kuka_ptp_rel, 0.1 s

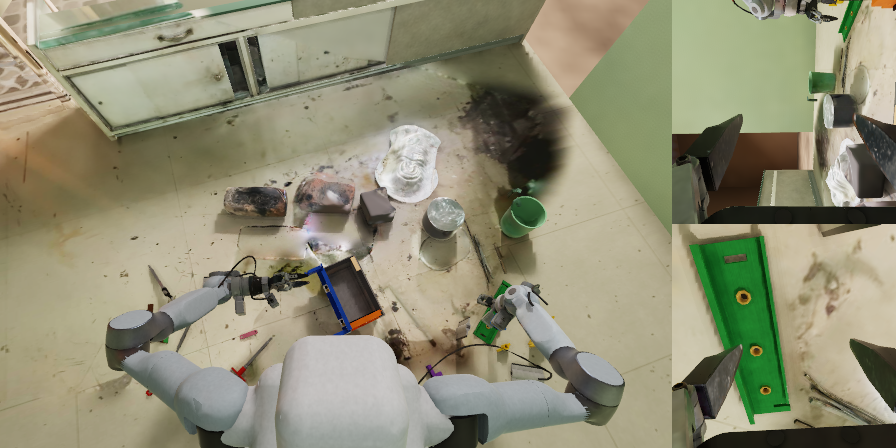R joints -42 16 -34 73 -52 29 -27, 317 -585 101, 11 -6 -99, 64 77 3, 85. L joints 18 -35 68 -72 65 -31 -63, 379 90 300, 13 -99 -1, 0 1 -100, 85. Camera 46 15 1509, 41 -2 -91, 0 -100 2

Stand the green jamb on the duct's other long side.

R: PTP_REL {A1 -0.28, A2 0.38, A3 -0.31, A4 -1.30, A5 -1.63, A6 -0.55, A7 1.80}
R: GRIP(85.9)
L: PTP_REL {A1 0.06, A2 0.01, A3 -0.11, A4 0.00, A5 0.01, A6 -0.01, A7 0.01}
L: GRIP(86.2)
